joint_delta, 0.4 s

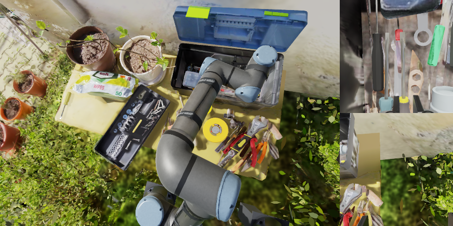R joints -71 -54 -111 -77 82 16, 379 -315 424, 49 1 -87, 1 -100 0, 88. L joints -102 -122 -82 -69 92 -103, 627 -7 99, -4 4 -100, 100 0 -4, 18. Camera 255 134 1118, 17 16 -97, 25 -96 -11

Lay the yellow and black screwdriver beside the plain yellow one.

L501474469552501501501
